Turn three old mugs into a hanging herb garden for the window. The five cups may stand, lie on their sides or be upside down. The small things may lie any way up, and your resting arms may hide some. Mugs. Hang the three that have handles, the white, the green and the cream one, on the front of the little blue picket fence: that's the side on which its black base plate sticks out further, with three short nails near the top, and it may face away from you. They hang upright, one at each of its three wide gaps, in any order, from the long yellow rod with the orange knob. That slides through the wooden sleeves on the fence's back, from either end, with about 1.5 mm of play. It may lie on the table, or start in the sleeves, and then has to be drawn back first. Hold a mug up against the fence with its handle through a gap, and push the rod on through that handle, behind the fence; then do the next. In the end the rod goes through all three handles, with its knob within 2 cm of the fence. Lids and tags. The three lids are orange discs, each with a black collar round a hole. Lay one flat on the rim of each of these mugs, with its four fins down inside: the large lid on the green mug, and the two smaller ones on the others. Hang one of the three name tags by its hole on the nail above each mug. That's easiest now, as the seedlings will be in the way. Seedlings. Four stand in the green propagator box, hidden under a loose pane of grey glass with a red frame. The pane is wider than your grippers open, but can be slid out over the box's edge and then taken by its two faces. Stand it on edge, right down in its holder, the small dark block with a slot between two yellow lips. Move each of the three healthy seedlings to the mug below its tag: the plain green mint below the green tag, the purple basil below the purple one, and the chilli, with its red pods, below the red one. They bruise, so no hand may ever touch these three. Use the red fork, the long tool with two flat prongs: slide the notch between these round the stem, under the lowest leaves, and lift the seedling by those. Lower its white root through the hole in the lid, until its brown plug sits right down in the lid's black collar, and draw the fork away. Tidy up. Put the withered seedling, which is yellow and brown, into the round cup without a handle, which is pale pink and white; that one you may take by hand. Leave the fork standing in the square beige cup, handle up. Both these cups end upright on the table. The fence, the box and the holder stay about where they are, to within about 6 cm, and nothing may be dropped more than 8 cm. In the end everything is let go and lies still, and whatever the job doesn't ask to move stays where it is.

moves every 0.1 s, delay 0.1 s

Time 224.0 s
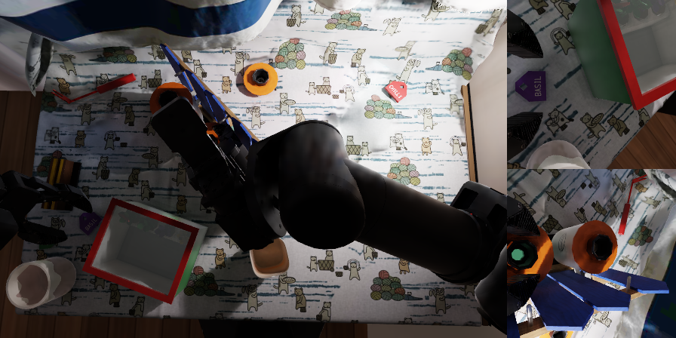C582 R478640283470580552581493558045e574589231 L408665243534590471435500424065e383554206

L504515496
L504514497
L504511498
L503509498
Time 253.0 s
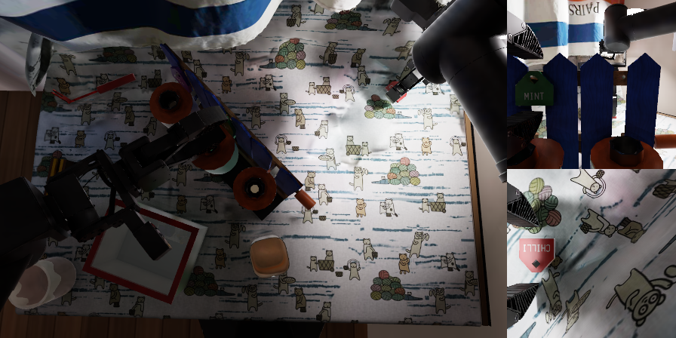C582 R584672321500600499578500563066e581578249 L487625287580521556484598486063e409576183

R498504503
R498506503
R498506503
R498503502
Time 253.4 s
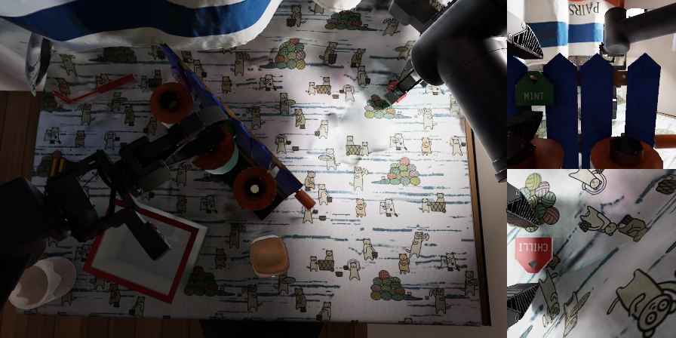C582 R584675321500600499578500563066e580578250 L487625287580521556484598486063e409576183

R497500502
R497499503
R497499503501501500460
R498499503501501500460
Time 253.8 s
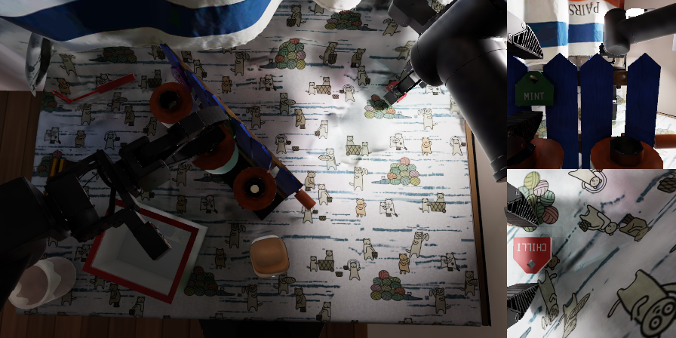C582 R584675321500600500578500562059e580578250 L487625287580521556484598486063e409576183

R498499502501500500460e504498502
R499501499500500500460e504498502
R499501499499499500460
R499501499499500500460
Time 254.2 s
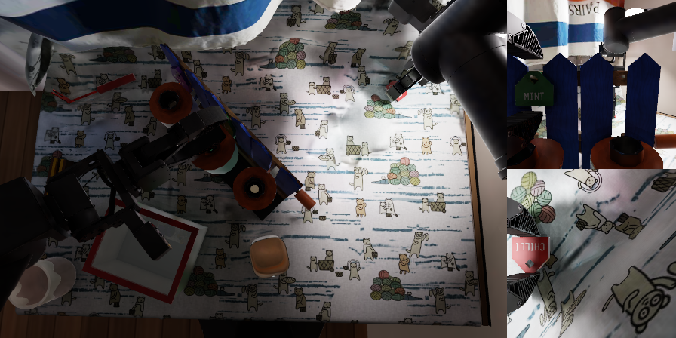C582 R584675322500600500578500562042e581578250 L487625287580521556484598486063e409576183

hold
hold
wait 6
R497497499500499501490 L497500497
R495492498501498501490 L494499495
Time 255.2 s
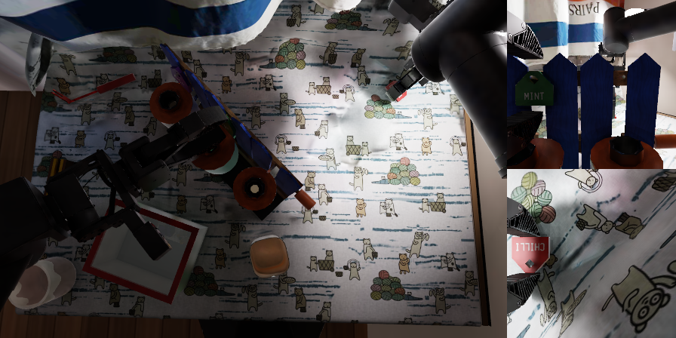C582 R584674322499600499578501562042e582578250 L487625287580521556484598486063e409575182

R492485499501497501490 L490497491
R490481500501496501490 L488495489
R471480501503490505490 L483494486
R454481500504485508490 L480493483
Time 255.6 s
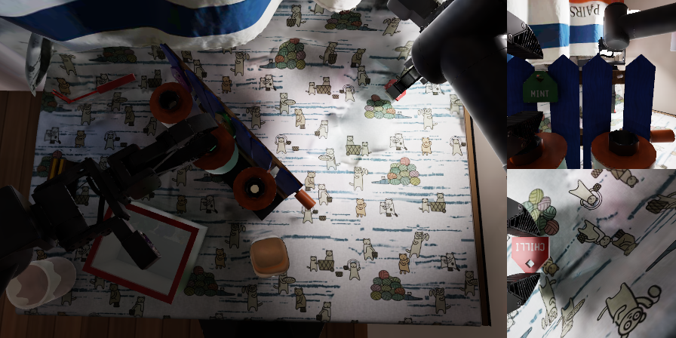C582 R580669321497600501575502566042e584578248 L483624283580521556484598486063e407573180

R446480499505482511490 L485492490490497498500
R448477499505481513490 L492490497482495495500
R451474498505481515490 L496487502478495493500
R451472498505481517490 L496488504475495493500
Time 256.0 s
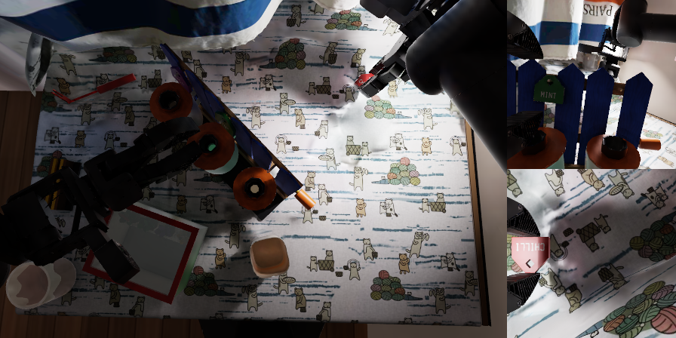C582 R556659320477597503552509585042e589580242 L477621280578529555492593463063e403567177

R452471498505480518490 L498487505475495492500
R453470498505480518490 L499486504475496490500
R454469497506480517490 L500486502475498489500
R455469496508480516490 L500485501476500489500
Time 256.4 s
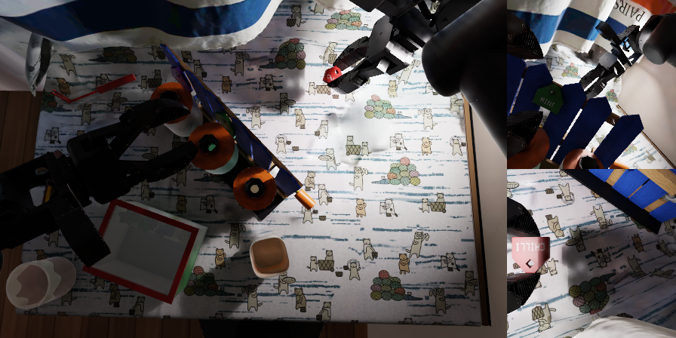C582 R536648318452588499522513597042e592580240 L476615282580538547507572431063e399565179

R457470494510480516490 L501483502477501487500
R459470493511480517490 L501483502478502485500
R463470492512481517490 L500484501478503484500
R466471492513483516490 L498486502479504484500
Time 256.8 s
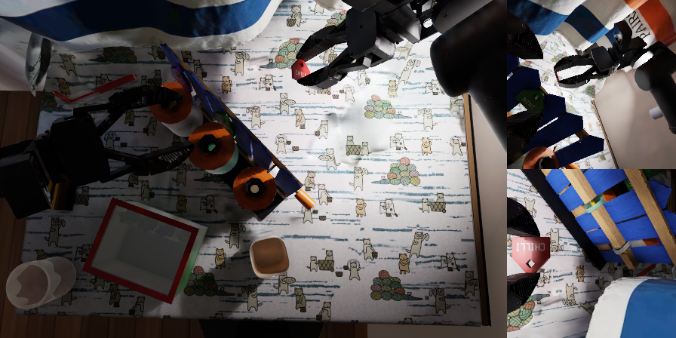C582 R520637316435576495494501600042e592580239 L476609282587534535517546413063e395563185

R468472490515485516490 L497485501480505482500
R470471489517485517490 L497484501481505481500
R473472486518486516490 L496485501482505480500
R475471486519488515490 L496484501483506479500
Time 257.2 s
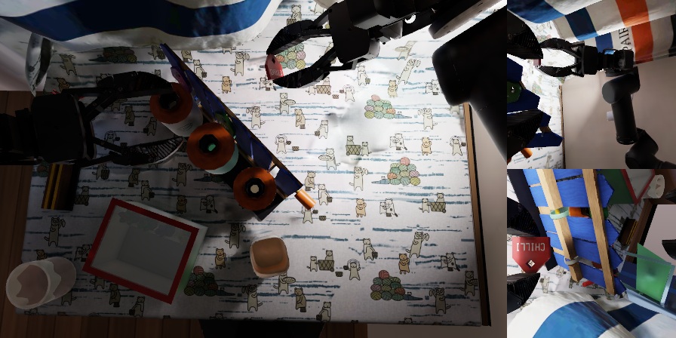C582 R506623311419558494472471591042e592581236 L474600282597513519518509402063e393565193

R476471483521488515490 L496486502486506481500
R478471483522489515490 L497487502489505483500
R480472481522490513490 L498491502492503488500
R480471480522491513490 L499495501494503492500
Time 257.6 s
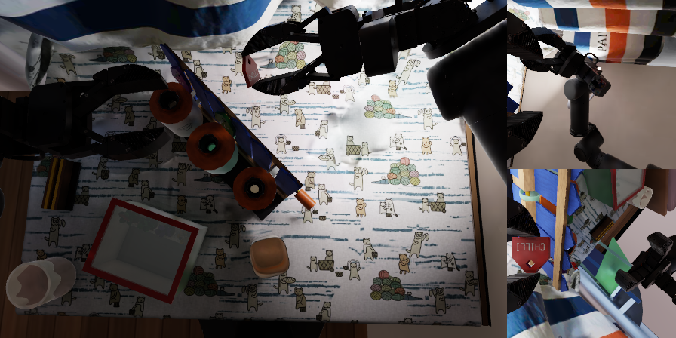C582 R496612303409542496468438572042e591583234 L473595282599492512511489401063e395568197

R479470478523491514490 L500497500497502496500
R480471477523491514490
R480472475523491513490
R480472474523491513490
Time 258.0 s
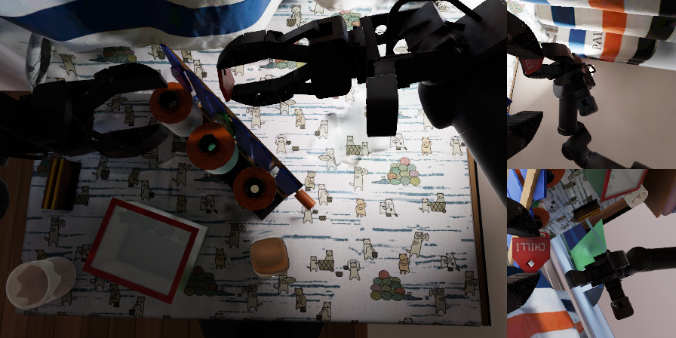C582 R488601294403526495475413542042e589584232 L473594282599489510509486401063e396570198

R481475476520492512490
R483479479517493510490
R488485485512495507490
R492487490509497505490
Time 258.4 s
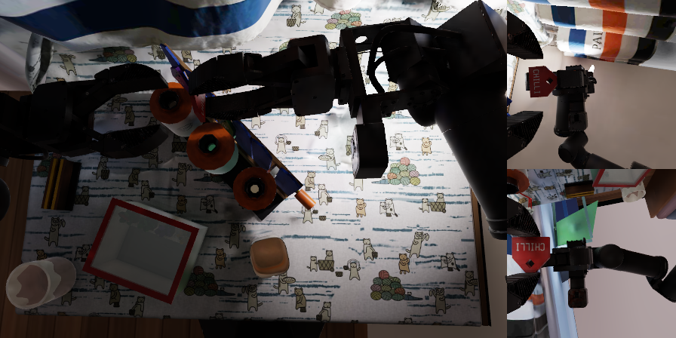C582 R481594285402515490483403519042e584586231 L473594282599489510509486401063e396570198

R496492496505499503490
R499495499e505498503
R500497500e507497503
hold
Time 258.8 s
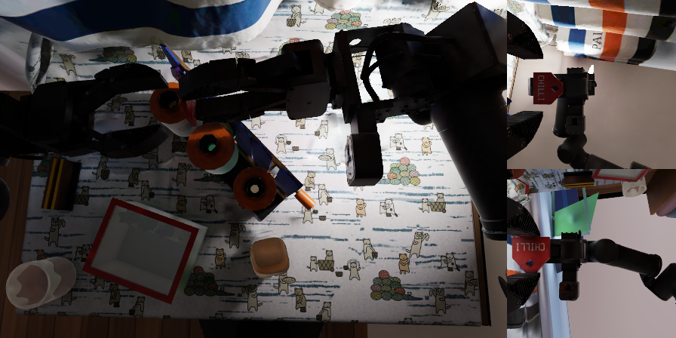C582 R480592284401512489486402514042e583587231 L473594282599489510509486401063e396570198

R500498500
R500498501
R500498500
R500498500
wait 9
L507500499
L512500498
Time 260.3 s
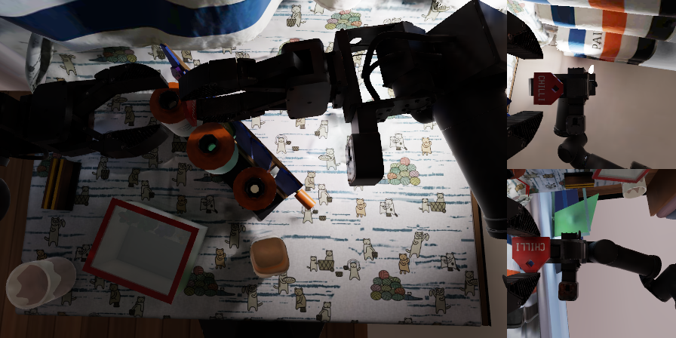C582 R480591284401512489486402513042e584586232 L474594282599489511509486401063e396570198

L513500497
L509500498
L507500499
L507500500
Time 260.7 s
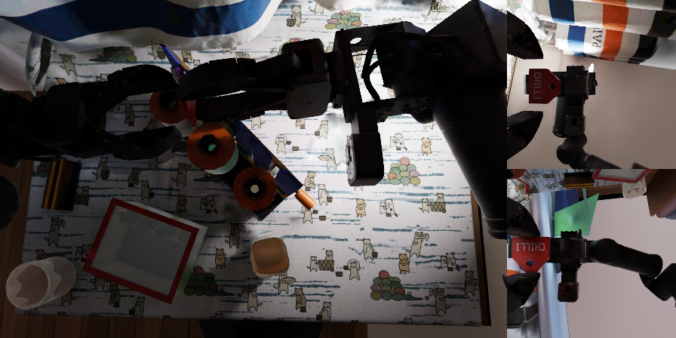C582 R480591284401512489486402513042e584586232 L477594282599489510509486401063e397570198

L508499500
L508499500
L508500500
L506500500
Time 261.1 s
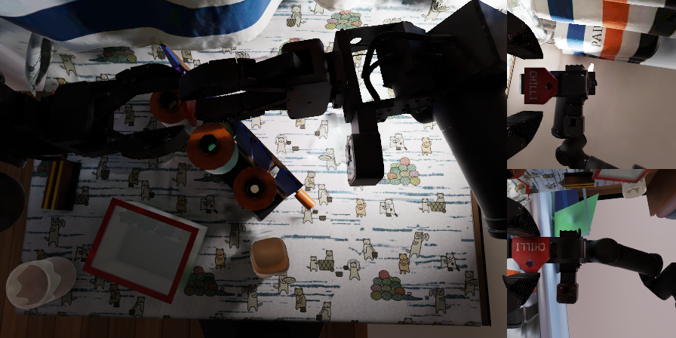C582 R480591284401512489486402513042e584586232 L481594282599489510509486401063e397571198

L503500500
hold
L500501500501500501460
L500501500501500501460
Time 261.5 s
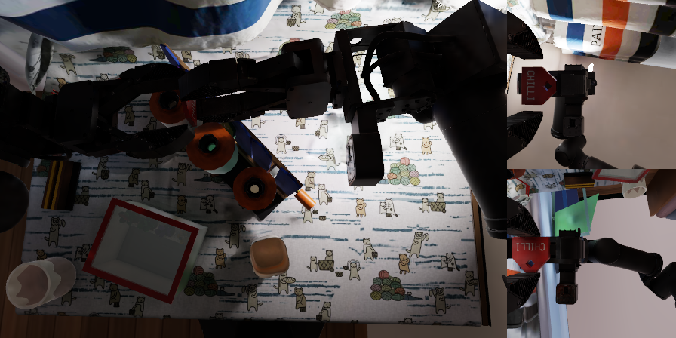C582 R480591284401512489486402513042e584586232 L481594282599489510509486401054e398571198

L500500500500500500460
L500500500500500500460
L500500500500500500460
L500500500500500500460
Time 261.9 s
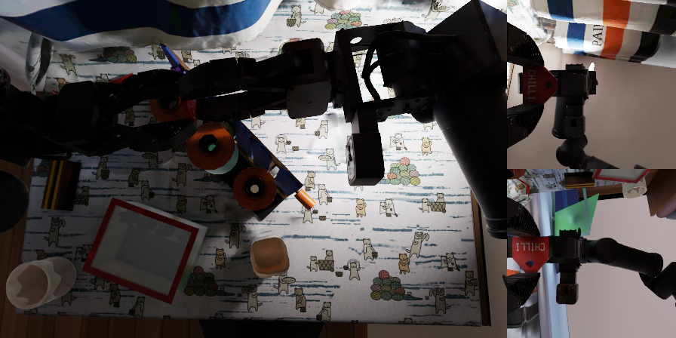C582 R480591284401512489486402513042e584586232 L481594282599489510509486401045e398571198

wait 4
R500500500500500500522
R500500500500500500522
R500500500500500500520
R500500500500500500510
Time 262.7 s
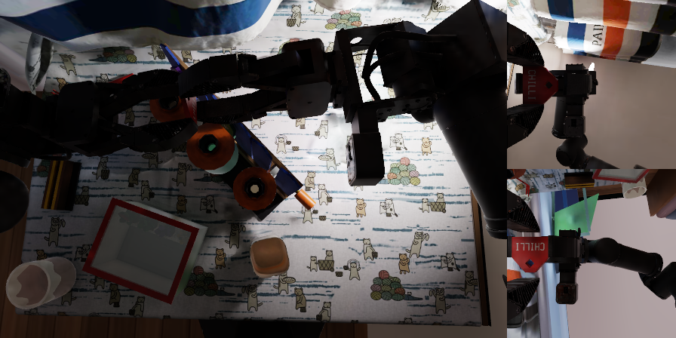C582 R480591284401512489486402513061e584586232 L481594282599489510508486401045e398571198

hold
hold
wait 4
R512499502
R525497503
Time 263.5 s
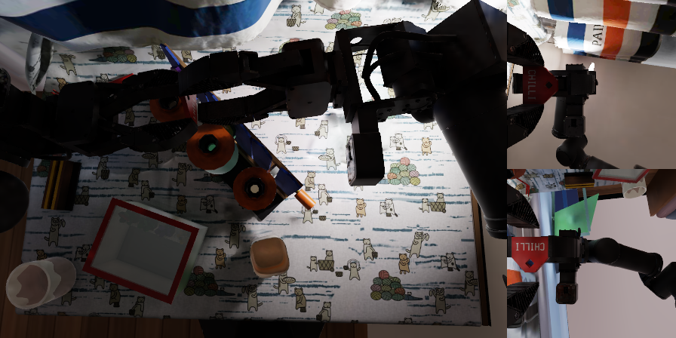C582 R481591283401512488487402513064e584586231 L481594282599489510508486401045e398571198

R527500505501503499500
R521502504501506498500
R513505500502511498500e513504465 L507511494501494503490
R509507497504516498500e507508450 L515522487501488506490
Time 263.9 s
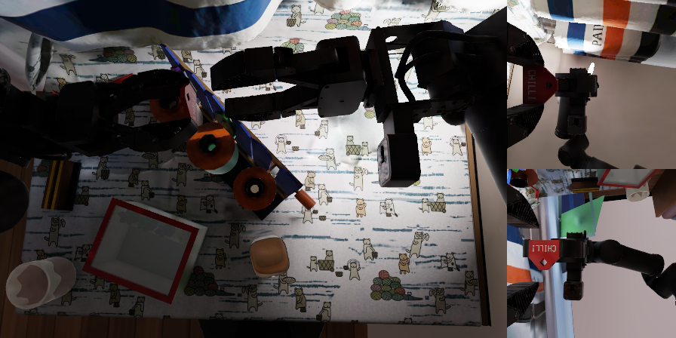C582 R490591285401514497486402511064e590585225 L482595282599491514513488402045e398571196

R505504495502510499500 L513517485499492504490
R511504494502511500500 L511516485499492504490
R517506496504515499500 L513522485500487507490
R526509493504517499500 L516527478499486507490
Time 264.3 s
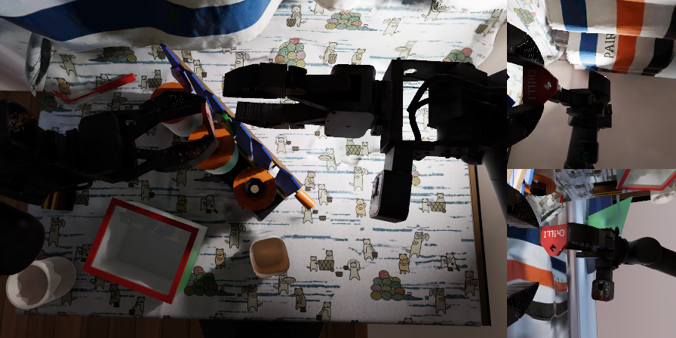C582 R494594284403516516485401508064e591587207 L488604277595499530530490405045e401570186

R531508496504518498500 L516526477499486507490
R534512495504518498500 L515526478498486507490
R534513492504518499500 L515524478498487507490
R522509494501511499500e502486463 L510514486499492504490
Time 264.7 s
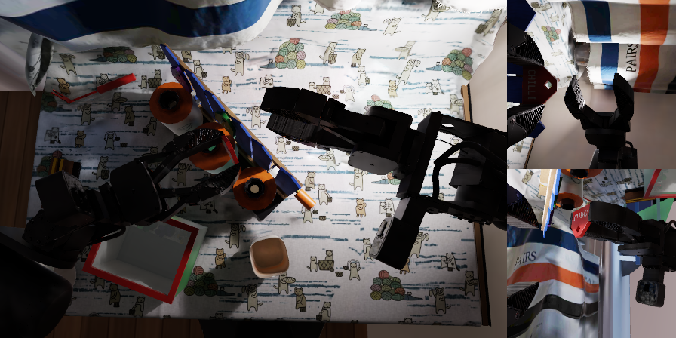C582 R505597282409516538485401504064e588585187 L493613271588509547548494412045e407568173

R520510491500510499500e505482464 L511513488499493503490e519498480
R525515486501513499500 L513518489499489506490
R521515486499511499500 L512515488498491504490
R520515486500511500500e498476465 L513514488498492504490
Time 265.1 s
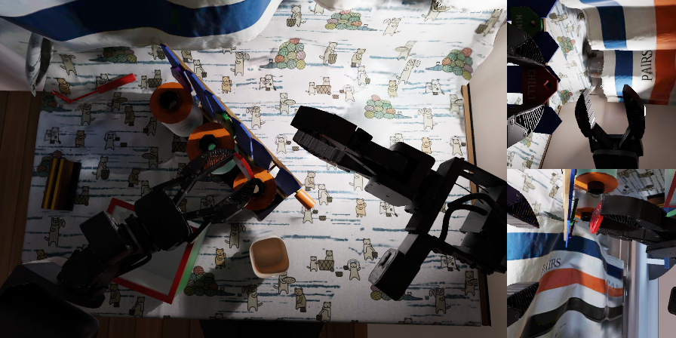C582 R514601278417516553484401505064e587578170 L497620266580515558559497420045e415567164

R524518486502514500500e500470463 L515518490499490506490
R520521481499511500500 L516516488498492504490
R517518479499510500500 L508510492498496502490
R521519480500512500500 L502505496
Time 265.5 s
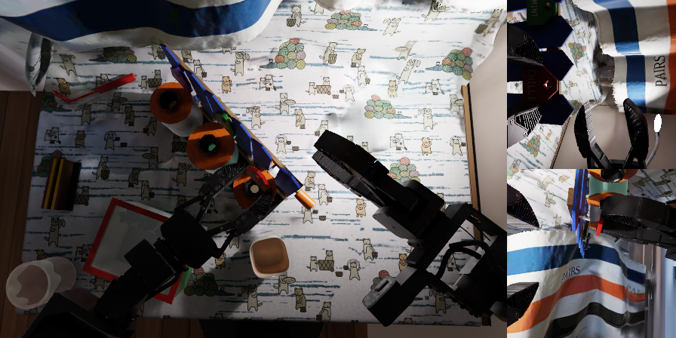C582 R524608273428514568485401504064e585567156 L502625263571521567569501427045e423566159

R520519479500511500500e501472477 L501502498
R513514487499507500500e514480489 L501502498
R507512486499504500500 L501501499
R509510488500505500500 L501501499
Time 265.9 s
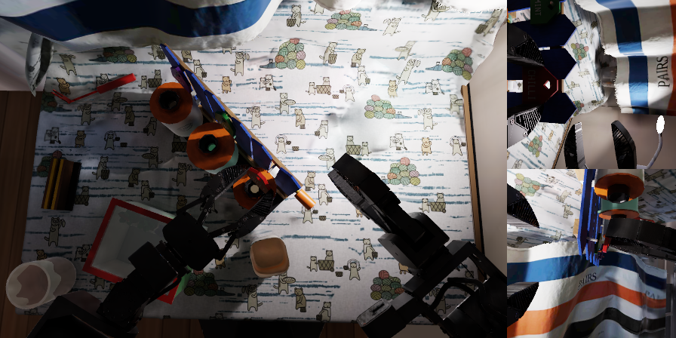C582 R529612267435513575485401505064e584560150 L502626263571521568569501428045e423566158

R510512488500505500500e505488494 L501501499
R508510491500504500500e511490497 L501501499
R505509491499503499500 L501501499e495500503
R504507492 Le495500503
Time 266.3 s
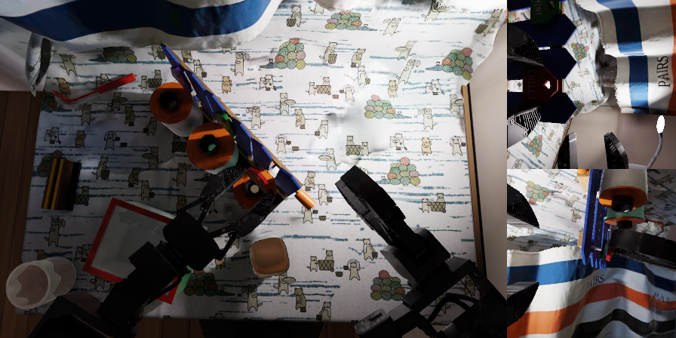C582 R533616264441513579485401504064e586556148 L502626263570522568569501428045e423566158

R505506493500502500500e506495499
R505507494500503500500e508495500
R504507493500502500500
R503506494
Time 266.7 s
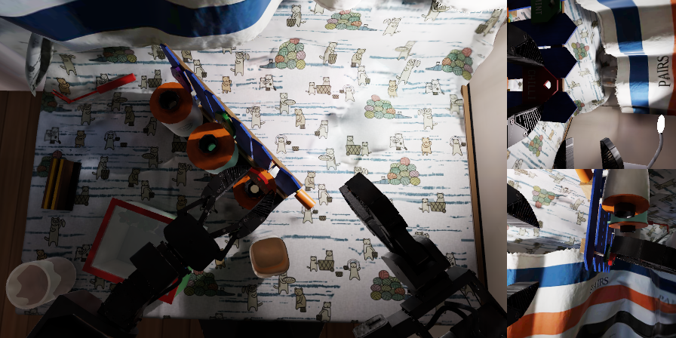C582 R535617262443511582485401504064e587555147 L502626263571522567569501428045e422566159

R502504497
R501502498
R501502499
R501502499
R501502499
R501502499
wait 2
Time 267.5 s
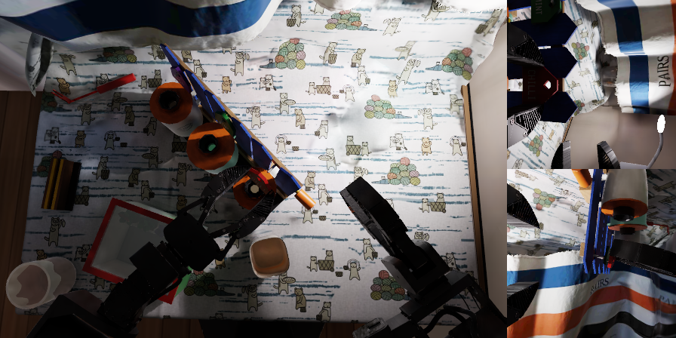C582 R535618261443512582485401504064e587554147 L502626263571522567569501428045e422566159

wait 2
L503502503
L505503506
L504503505
L504502503
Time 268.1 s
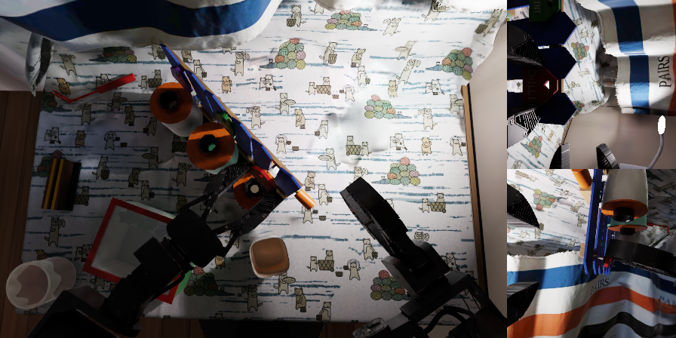C582 R536618261443512582485401504064e587554147 L503626264571521568569500428045e423568160

L505503503
L505502503
L505502504
L505502504
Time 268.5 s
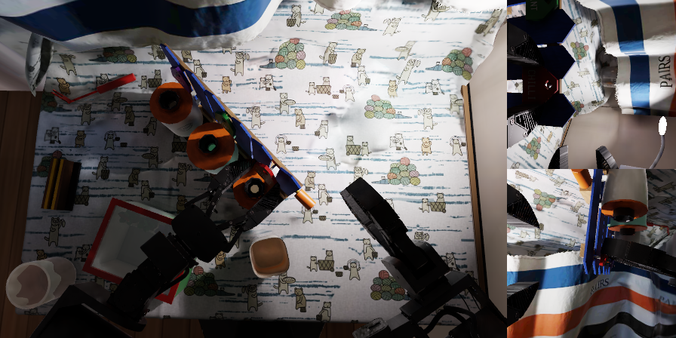C582 R536618261443512582485401504064e587554147 L505627266571522568569500428045e424569161

L505502503
L503502501e497503504
L502501500e496501503
hold
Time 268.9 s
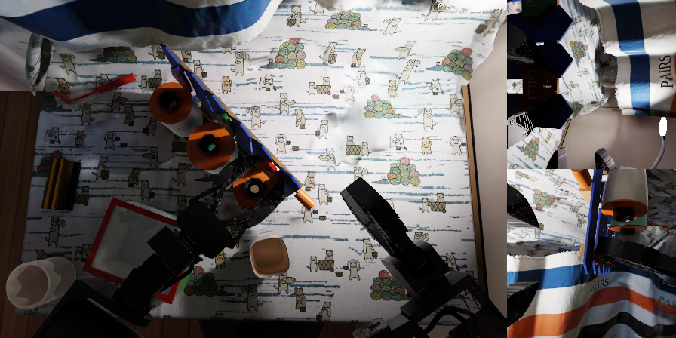C582 R536618261443512582485401504064e587554147 L506627267571521567569501428045e424570162

hold
hold
hold
L500501500500500500520
L500501500500500500520
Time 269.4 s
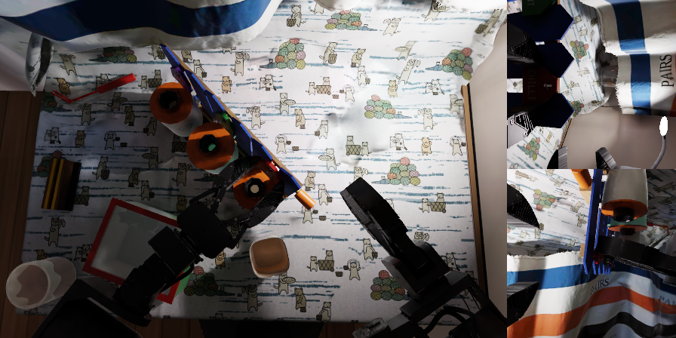C582 R536618261443512582485401504064e587554147 L506627267571522567569501428045e424570162

L500500500500500500517
L500500500500500500507
hold
hold
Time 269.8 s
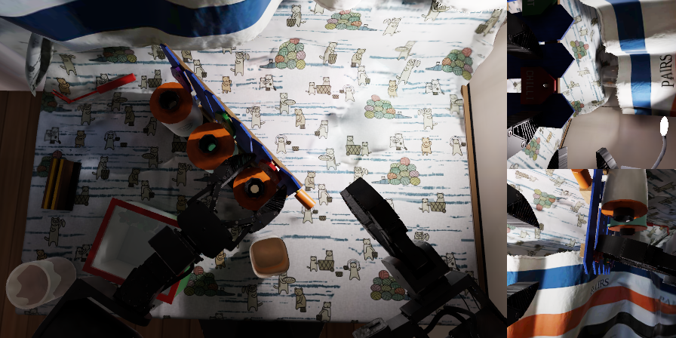C582 R536618261443512582485401504064e587554147 L506627267571522567569501428063e424570162

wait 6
L497499497
L494498494
L490497491
L487497489
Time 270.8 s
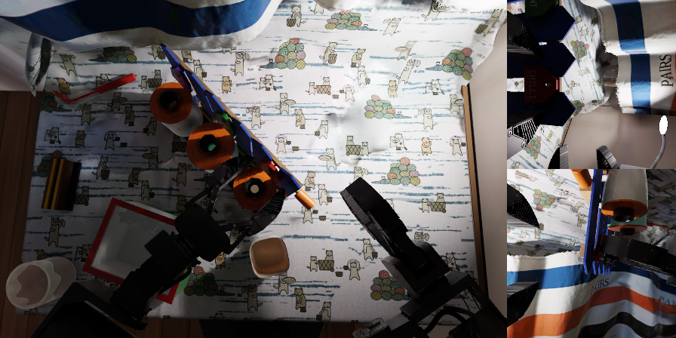C582 R536618261443512582485401504064e587554147 L504627265571521567569500427063e422568161

L482496485
L479494481
L471503495494494504500
L464512511489487507500
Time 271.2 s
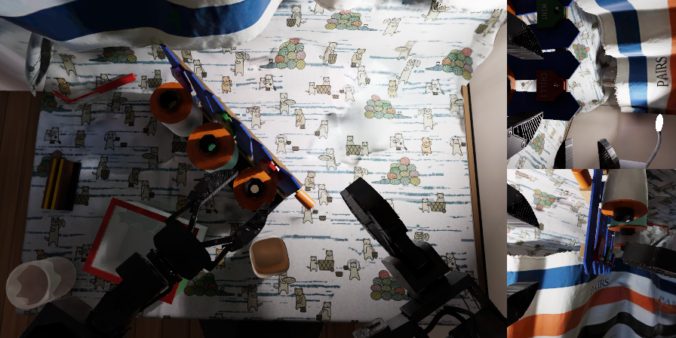C582 R536618261443512582485401504064e587554147 L496627260568526569571499430063e419562157

L455513515486483509477
L450515512483482510477
L447512503482483511482
L447508496483484511494
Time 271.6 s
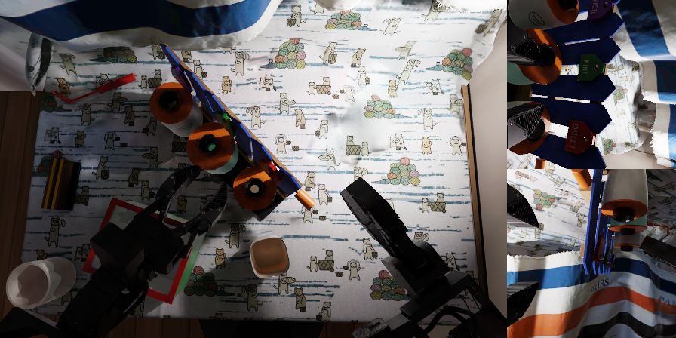C582 R536618261443512582485401504064e587554147 L479633264548548574585496447044e419555152

L454505489485487510500
L461501486488489508500
L472500488491492506500
L481500492494495504500
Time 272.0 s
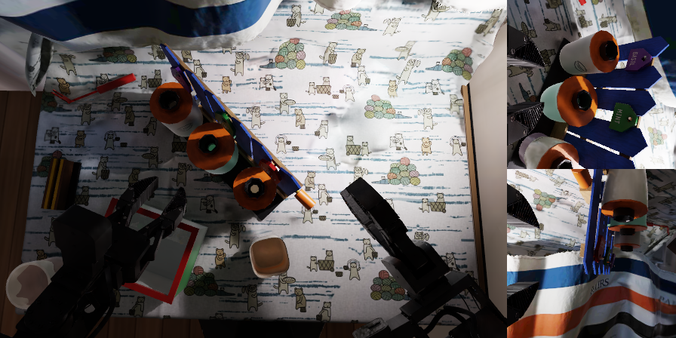C582 R536618261443512582485401504064e587554147 L460636259526569567594499465041e421548147

L491499497497498502500
L496499499
hold
hold
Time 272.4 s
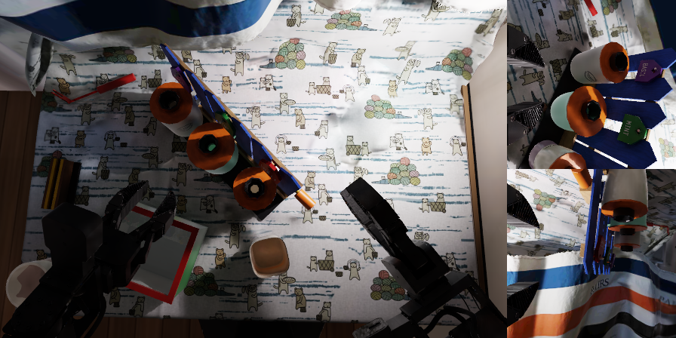C582 R536618261443512582485401504064e587554147 L458636258524571566594500466041e422547146

hold
L498504498
L497510495
L496514492
L497514491
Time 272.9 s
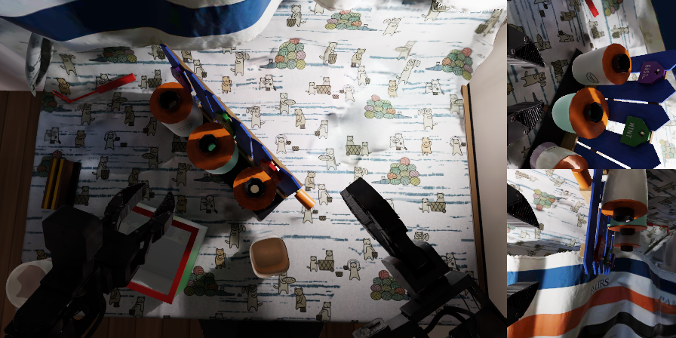C582 R536618261443512582485401504064e587554147 L456639257523571566594500467041e422547146

L498514492
L498514492500499499500e494500503
L499508495e494500503
L500504497
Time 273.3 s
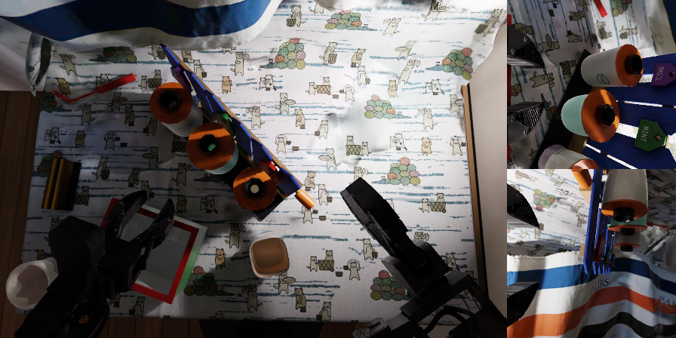C582 R536618261443512582485401504064e587554147 L455643255523571567595500468041e421546146

L501501499
L501501499
L499501492
L496501485
L494502481
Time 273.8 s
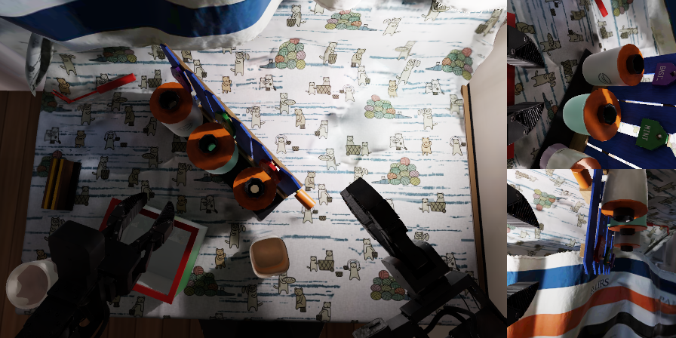C582 R536618261443512582485401504064e587554147 L455643253523570567595499468041e420544146

L493502481
L493503480
L492504479
L495504486
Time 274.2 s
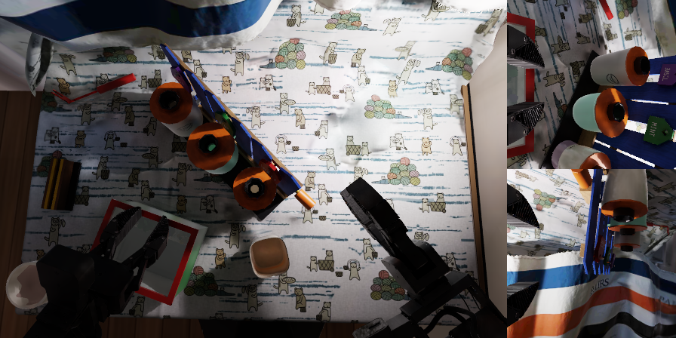C582 R536618261443512582485401504064e587554147 L453642246524570568595499468041e420539144

L497504492
L499496499
L501489503
L503482508
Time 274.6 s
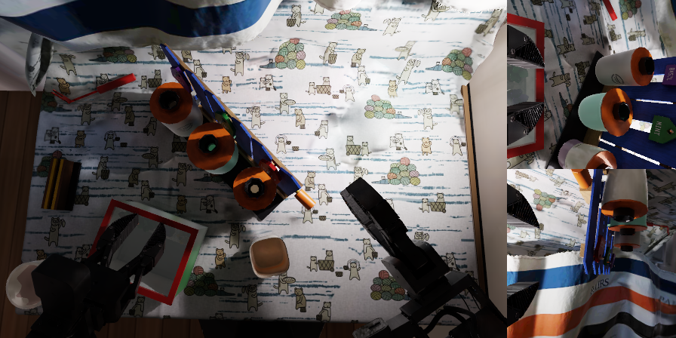C582 R536618261443512582485401504064e587554147 L453641245523571567595500467041e420537143

L503480510e494493501
L501488506e494495502
L500496502
hold
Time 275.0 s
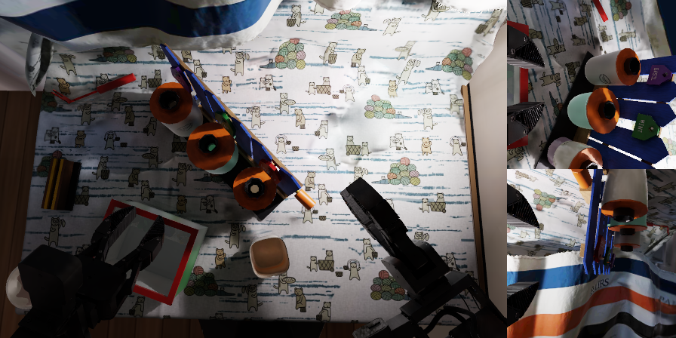C582 R536618261443512582485401504064e587554147 L454636248523571567595499468041e418536144

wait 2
L501502503492501503500
L502503507484501506500
L505495517485501506500
L505495519486500506500
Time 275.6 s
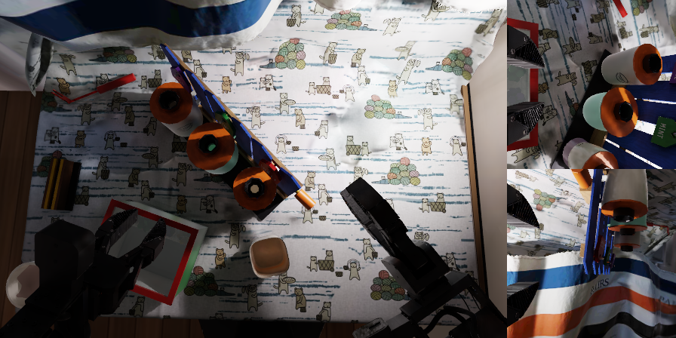C582 R536618261443512582485401504064e587554147 L453639247519583553594499467041e418543147

L506496519486500505500
L507496520485500505500
L504497521490501504500e486560570
L503495521493500504500
